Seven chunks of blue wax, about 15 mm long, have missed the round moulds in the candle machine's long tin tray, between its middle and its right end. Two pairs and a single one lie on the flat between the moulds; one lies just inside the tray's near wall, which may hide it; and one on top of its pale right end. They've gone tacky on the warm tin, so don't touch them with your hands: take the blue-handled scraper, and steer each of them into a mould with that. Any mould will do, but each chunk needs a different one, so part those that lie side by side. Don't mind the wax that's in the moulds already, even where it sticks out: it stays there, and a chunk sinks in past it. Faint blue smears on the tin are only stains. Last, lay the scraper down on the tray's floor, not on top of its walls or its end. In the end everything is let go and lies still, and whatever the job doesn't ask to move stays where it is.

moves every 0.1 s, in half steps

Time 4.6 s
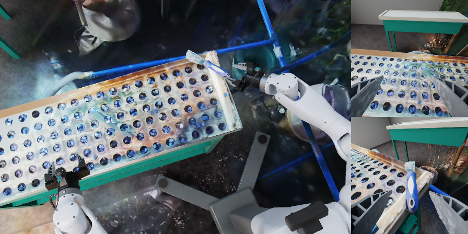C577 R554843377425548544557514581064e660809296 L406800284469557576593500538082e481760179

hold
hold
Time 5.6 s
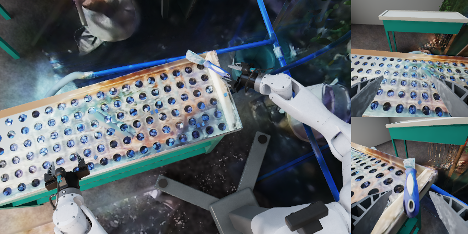C577 R550850379424548544557514581064e655810297 L406800284469557576593500538082e481761179

R491518503
R494510503
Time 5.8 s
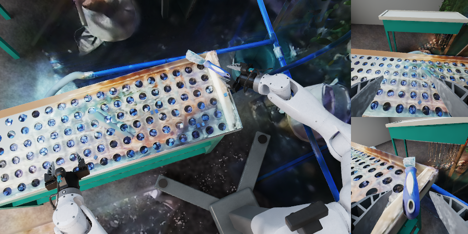C577 R549851379424548544557514581064e654811297 L406800284469557576593500538082e481761179

R493510501
R494510503
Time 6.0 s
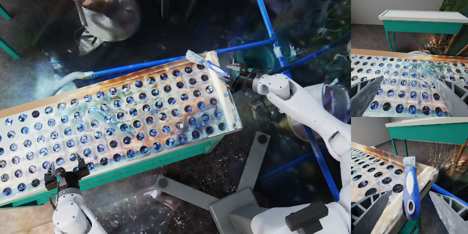C577 R549852379424548544557514581064e653811297 L406800284469557576593500538082e481761179

R493512501
R493512504
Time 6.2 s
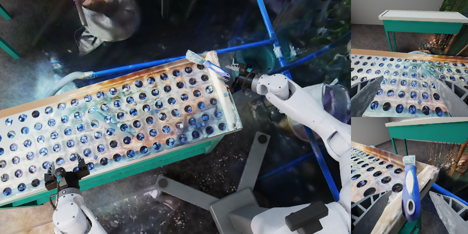C577 R548853380424548544557514581064e652811297 L406800284469557576593500538082e481761179

R494508503
R497504500499498501460
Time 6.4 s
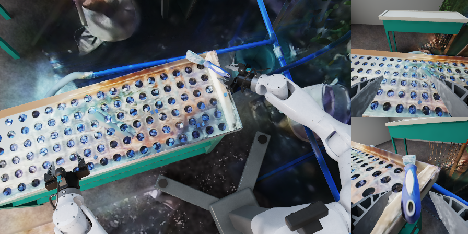C577 R547854380424548544556514581057e651811297 L406800284469557576593500538082e481761179

R500500500499498501460
R501500501500500500460
